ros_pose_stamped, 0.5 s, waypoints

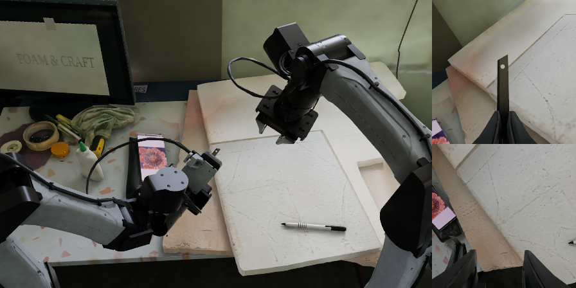R 306 -109 237, 24 24 -94, -40 -86 -32, 36. L 287 29 138, 88 -39 -27, -46 -82 -35, 8. Camera -266 -30 844, 66 4 -75, 5 -100 0
right_pose: {position: {x: 0.3064, y: -0.1088, z: 0.2367}, orientation: {x: -0.959, y: 0.223, z: -0.092, w: 0.146}}
right_gripper: {position: 0.0363}
left_pose: {position: {x: 0.2870, y: 0.0287, z: 0.1375}, orientation: {x: 0.736, y: -0.303, z: 0.606, w: 0.013}}
left_gripper: {position: 0.0080}

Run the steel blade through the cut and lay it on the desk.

right_pose: {position: {x: 0.3148, y: -0.0559, z: 0.2168}, orientation: {x: -0.939, y: 0.280, z: -0.056, w: 0.194}}
right_gripper: {position: 0.0357}
left_pose: {position: {x: 0.2973, y: 0.0058, z: 0.1456}, orientation: {x: 0.695, y: -0.361, z: 0.622, w: 0.021}}
left_gripper: {position: 0.0000}
